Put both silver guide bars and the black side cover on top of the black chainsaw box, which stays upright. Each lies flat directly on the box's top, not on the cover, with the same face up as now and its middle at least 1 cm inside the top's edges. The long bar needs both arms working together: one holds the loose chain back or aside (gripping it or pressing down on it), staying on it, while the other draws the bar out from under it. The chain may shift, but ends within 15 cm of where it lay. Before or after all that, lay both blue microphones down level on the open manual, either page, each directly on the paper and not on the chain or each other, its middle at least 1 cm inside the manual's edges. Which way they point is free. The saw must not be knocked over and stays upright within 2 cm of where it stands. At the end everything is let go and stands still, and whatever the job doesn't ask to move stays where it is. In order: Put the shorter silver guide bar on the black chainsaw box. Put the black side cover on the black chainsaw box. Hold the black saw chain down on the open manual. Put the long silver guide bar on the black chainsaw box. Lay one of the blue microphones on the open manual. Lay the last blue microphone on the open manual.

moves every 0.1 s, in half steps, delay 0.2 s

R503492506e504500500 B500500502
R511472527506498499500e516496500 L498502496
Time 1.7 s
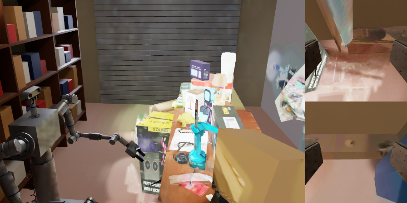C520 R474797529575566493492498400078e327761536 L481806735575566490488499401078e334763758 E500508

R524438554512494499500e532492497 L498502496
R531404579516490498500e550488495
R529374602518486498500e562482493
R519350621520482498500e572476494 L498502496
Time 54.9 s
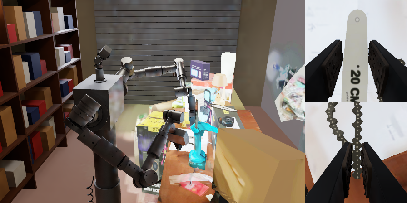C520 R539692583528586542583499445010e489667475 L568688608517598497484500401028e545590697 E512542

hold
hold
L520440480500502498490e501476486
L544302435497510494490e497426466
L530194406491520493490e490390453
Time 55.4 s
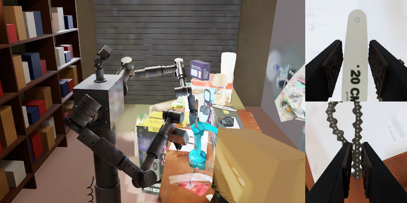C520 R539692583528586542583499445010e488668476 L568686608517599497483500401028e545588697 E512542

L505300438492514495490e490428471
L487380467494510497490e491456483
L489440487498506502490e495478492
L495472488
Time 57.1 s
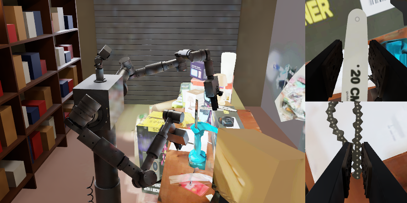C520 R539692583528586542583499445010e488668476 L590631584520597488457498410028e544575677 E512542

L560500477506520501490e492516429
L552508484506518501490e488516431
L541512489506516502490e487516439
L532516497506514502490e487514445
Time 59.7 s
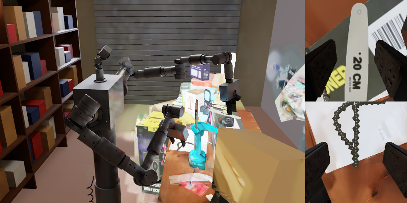C520 R538683581528587541583499445061e490667478 L609634580515598491434503425042e542581655 E512542

R498484496 L489478509500500500505
R500494500e491508511 L496486506
Re487510513 L496490504
L496492506
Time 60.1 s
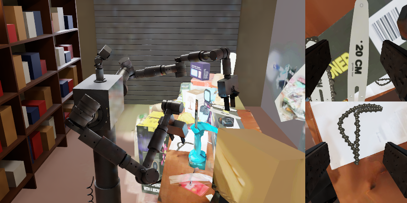C520 R537678580528586542583499445061e491666479 L607629582516598491434504425056e543579658 E512542

L496492506
L496490504
L498494502
hold
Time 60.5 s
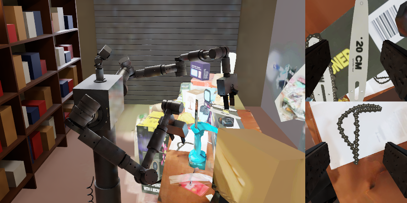C520 R537678580528586542583499445061e490666481 L606628583516598491434504425056e543579659 E512542

Re492506505
Re494506505
hold
hold
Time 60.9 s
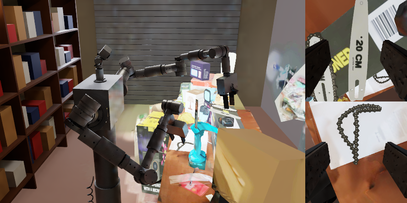C520 R537678580528586541583499445061e490667481 L606627583516598491434504425056e543578660 E512542

hold
L494500499e500500500
L476506500502498504500e503504506
L452514502505496506500e505510514
L429520506507494507500e508516525
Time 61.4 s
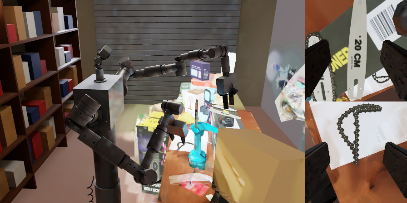C520 R537678580528586542583499445061e489667481 L604627583515598492434504425056e543579660 E512542

L413522513507492507500e511520535
L404520524507492507500e513524541
L397518535510490503500e510528543
L394514543510490501500e510528545
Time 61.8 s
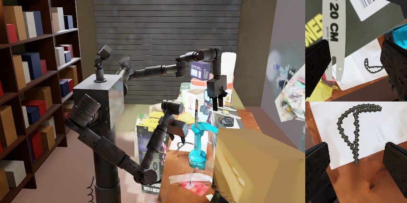C520 R537678580528586541583499445061e489667481 L588631584511599497438504421056e545582665 E512542

L397510554508490497500e508528547
L404508562509488493500e506528547
L414506567507488491500e504526545
L424502566505488488500e503524540
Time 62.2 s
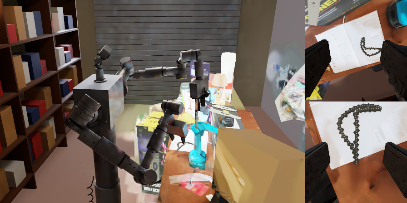C520 R537678580528586541583499445061e489667481 L565633594511599505446510417056e547587675 E512542

L439500561503488488500e501522536
L451500552501492488500e501518530
L466500541501494490500e500512524
L480500524501496494500e499506514
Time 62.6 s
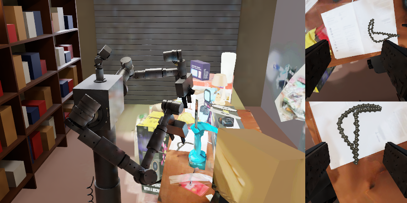C520 R537678580528586541583499445061e489667481 L550634607519598510455517412056e547592683 E512542

L493500507e500502504
hold
hold
hold
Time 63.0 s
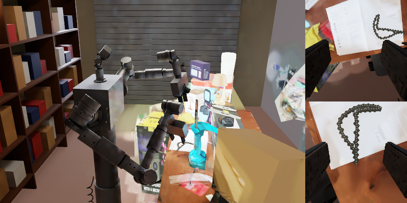C520 R537678580528586541583499445061e489667482 L547634611523597510458519411056e547594685 E512542

hold
L506504502500496500500e500504502
L525518510502486496500e500514504
L548534522503472488500e499528506
L567550534505458482500e497542510
L580564549508450479500e497554512
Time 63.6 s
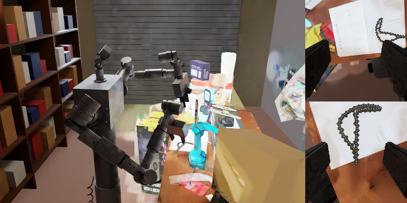C520 R537678580528586541583499445061e489667482 L551636613525596512466521408056e547596686 E512542

L585574563508444475500e493564515
L584582577511440469500e491570517
L577582587513440463500e486572519
L566580594513442459500e482574519
